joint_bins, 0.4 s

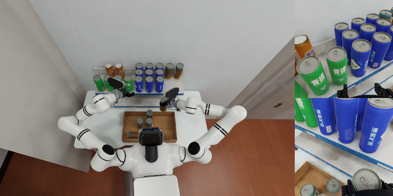R joints 73 36 -142 -122 81 48 53, 397 -123 338, 54 30 -79, 49 -87 0, 57. L joints -55 -57 90 113 102 85 -215, 437 131 431, 63 -35 -69, -50 -87 -2, 61. Camera -150 29 1319, 51 -2 -86, -5 -100 0

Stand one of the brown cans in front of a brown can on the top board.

146 109 142 154 177 150 101 62 167 133 105 115 95 123 193 255
